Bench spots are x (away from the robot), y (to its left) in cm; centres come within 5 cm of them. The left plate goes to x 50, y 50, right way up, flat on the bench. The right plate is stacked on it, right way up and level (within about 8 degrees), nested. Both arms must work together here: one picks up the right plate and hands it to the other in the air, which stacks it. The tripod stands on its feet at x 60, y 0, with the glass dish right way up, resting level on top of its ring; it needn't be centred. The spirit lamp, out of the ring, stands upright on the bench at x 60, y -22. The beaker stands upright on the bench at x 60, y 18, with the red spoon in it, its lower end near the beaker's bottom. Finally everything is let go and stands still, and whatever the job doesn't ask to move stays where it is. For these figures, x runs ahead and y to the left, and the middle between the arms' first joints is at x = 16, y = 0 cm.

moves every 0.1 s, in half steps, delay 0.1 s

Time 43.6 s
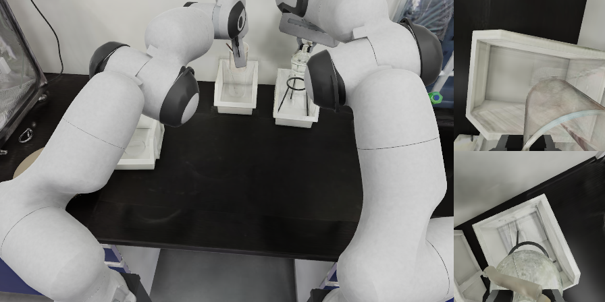C548 R567638487500600502585501447017e562577366 L513652496517597517492484598004e461592376

L500502504
L500502504
R500504504 L500504504
R500504502 L500504504
R500504502 L500504504
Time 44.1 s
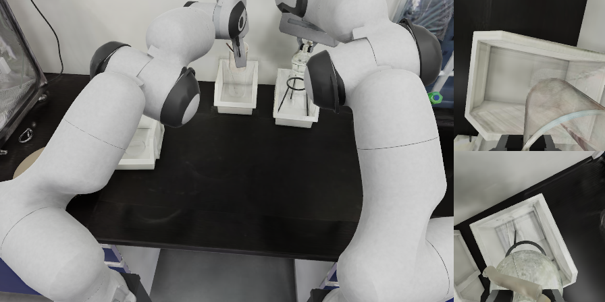C548 R567638487501600501584499446017e562577366 L513652496516597517491484598004e461592376

L502502504
L502500504
L502498504
L502498504
L502498504
L502498504
hold
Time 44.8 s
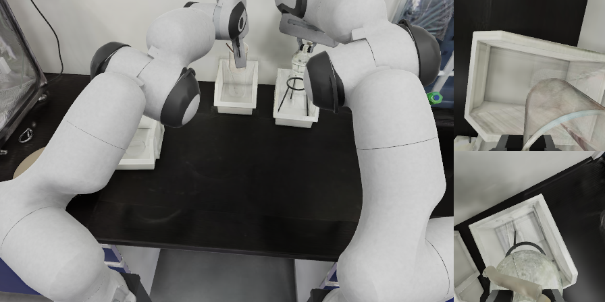C548 R567638487501600501584499446017e562577366 L513652496516597517491484598004e461592376

hold
hold
hold
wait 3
R498506478502504500500 L486500477
R498510456502508498500 L474500454498500500500
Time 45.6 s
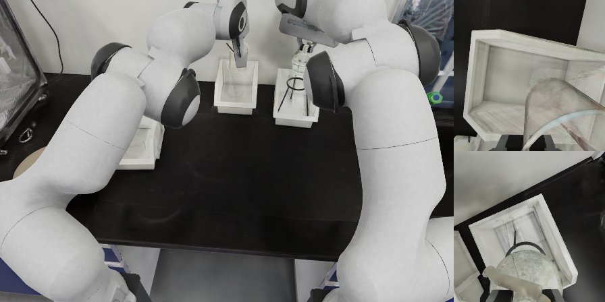C548 R567638487502600501584499446017e562577366 L513652496516597518491483598004e461591375

R495518422504514498500 L452500414494500501500
R492522390506518497500 L436496375490502501500
R489524360506522497500 L423494343488504499500
R489524336506524497500 L413498319486504499500
R487528322506524499500 L407510304486506497500
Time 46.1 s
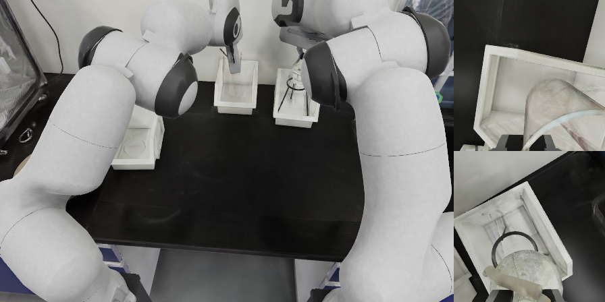C548 R567643478506600503579497438017e558567358 L506653489515597518489483598004e460579369

R487530316506524499500 L402526292486506497500
R487536316506524499500 L402536290486506497500
R487538318508524501500 L404538292488506497500
R485544325508524501500 L408534296488506497500
R484546329510524501500 L413532299490506497500
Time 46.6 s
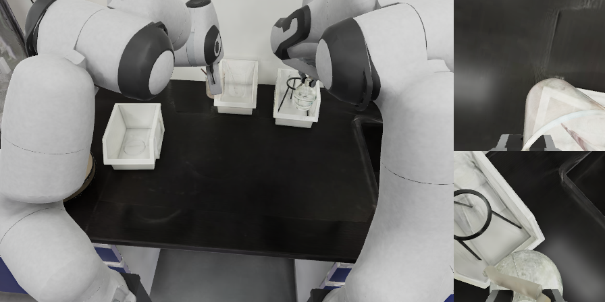C548 R566650452511599504567495426017e558552340 L491659463515598512488490599004e453559354

R484548335510522501500 L413530301490506497500
R483550339510522501500 L415530305491508495500
R483550343510522503500 L415530307491508495500
R482548349510522503500 L415530307491508495500
R483550367511518505500 L422532316491506495500
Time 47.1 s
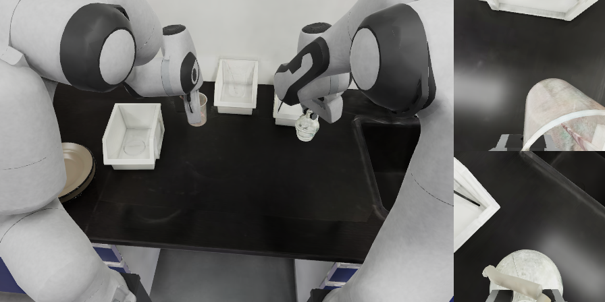C548 R565661427516599505554495416017e563544328 L476666437515599506488495599004e444548342

R483550385509516505500 L427534324491506495500
R484554413509510505500 L442544353493506495500
R486556439507506505500 L454552378495506494500
R486554463507502505500 L471560410497506494500
R490556479504500504500 L486566435500506496500
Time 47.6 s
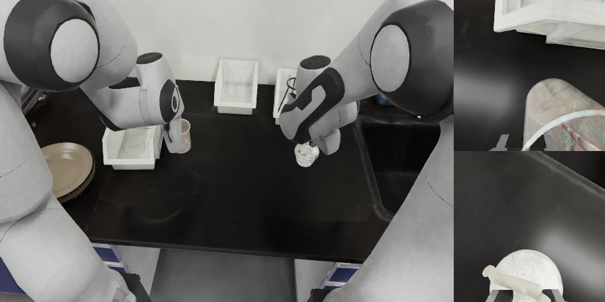C548 R564671411517598506546497411017e566542324 L464674415516599502488500599004e437543335

R489552489 L496564454500506498500
R489548495 L497562466498506500500
R490540497 L495552472498506500500
R494532499 L494542478498506500500
R494520499 L496526482
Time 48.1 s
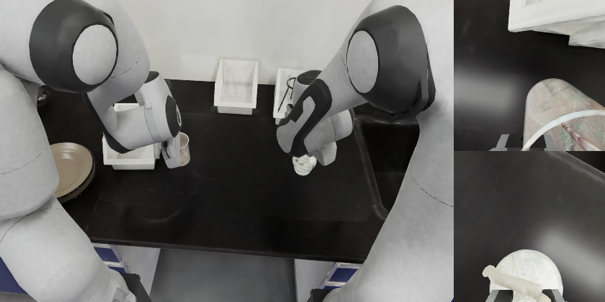C548 R563679409517598506545498411017e561544328 L464683410518598502489500599004e441545339

R496510500502498504500 L498516484
R494504501503496506529 L498510482500504498530
R494502501503496506529 L498508482500504498530
R494502501503496506520 L498508480498504498522
R494502499502496504500 L498508478
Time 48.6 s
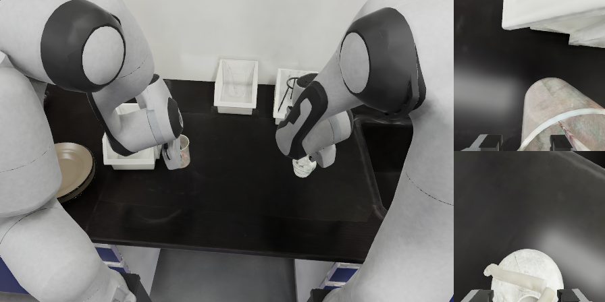C548 R563681409517598506545498411046e560545330 L463685411518598503489499599033e443547341

R494502499 L496508478
R496504496 L496506480
R497504494 L497504484
R501504494 L497500490
R502502496 L500498496
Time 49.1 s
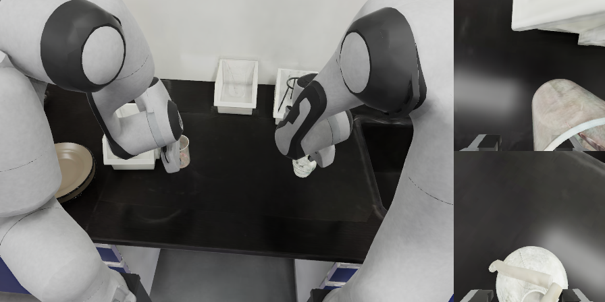C548 R562681409516598508546500411047e560545330 L463687409518598501491501600034e443547341

L500496498
L500496500
L500496500
L500496500
L500496500
L500496500
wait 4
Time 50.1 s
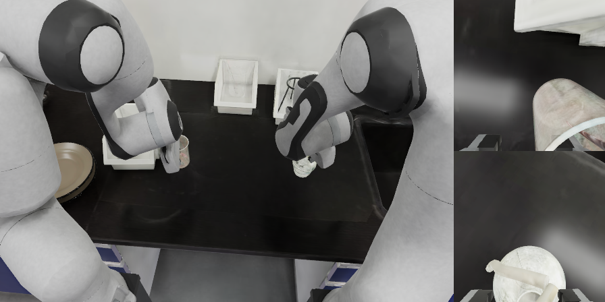C548 R563681409516598508546500411047e561545329 L463686408518598501491501600034e442546340

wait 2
R498478498 L498484500
R498458498 L498466500
R494424501500504502500 L494440499
R494394501498506502500 L492420497
R493374515498514504495 L484404496496500500500
R497364528496520504495 L477396494494500501500
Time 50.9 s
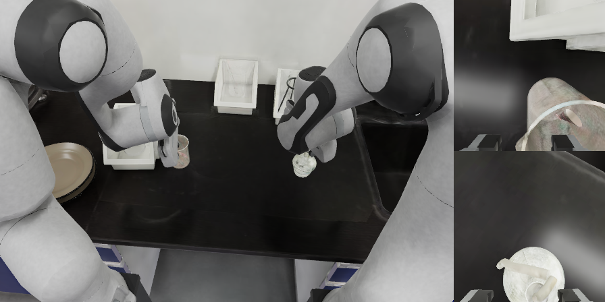C548 R562674410515599508546501411045e564543325 L462679410517598502492499600034e437544335

R501382558497528506490 L460396498490500503500
R506406584497532506492 L444400503488502505500
R511444613495536507495 L421412513485502509500
R513474635492536505506 L406420525483504512500
R514498653490534503500 L397444534481504514500
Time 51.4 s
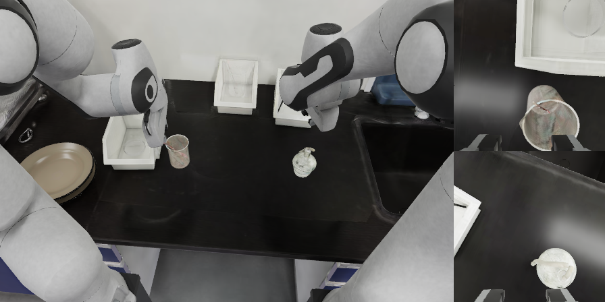C548 R562654423508599507529505405030e570541321 L453661411516599497495504600034e424539324

R514514667490534501500 L395464540481504516500
R510520674490532501500 L395500542480506518500
R507522676490532503500 L394528544480508518500
R506522672490530505500 L396558546478510520500
R506520670490530505500 L400578548478510520500
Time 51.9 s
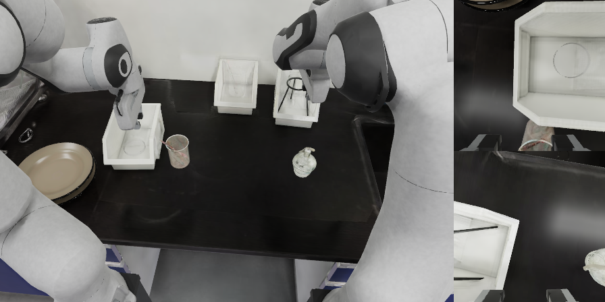C548 R564653450503600505507505400031e559551339 L435656416511599488496513599034e421539324

R504528648490528505500 L416584546480510520500
R502534628490526505500 L430582543484508518500
R497544593490518503500 L453572535487506513500
R494548563492512501500 L469560529491504509500
R493536537494508499500 L480542526495502507500
